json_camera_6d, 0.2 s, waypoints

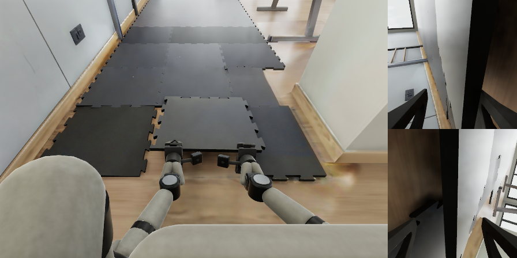R 199 99 803, 1 -25 97, 1 -97 -25, 74. L -79 74 813, -2 -44 90, 0 90 44, 54. Base. Camera 750, 0 -70 -71
{"right": {"position": [0.199, 0.099, 0.803], "rotation": [-1.000, -0.014, 0.009, 0.011, -0.968, -0.250], "gripper": 0.074}, "left": {"position": [-0.079, 0.074, 0.813], "rotation": [1.000, -0.006, 0.022, -0.004, 0.899, 0.439], "gripper": 0.054}, "base": [0.000, 0.000, 0.000]}

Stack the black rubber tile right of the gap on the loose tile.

{"right": {"position": [0.205, 0.098, 0.812], "rotation": [-1.000, -0.013, 0.018, 0.007, -0.958, -0.288], "gripper": 0.074}, "left": {"position": [-0.074, 0.065, 0.810], "rotation": [1.000, -0.008, 0.016, 0.000, 0.898, 0.440], "gripper": 0.052}, "base": [0.000, 0.000, -0.001]}
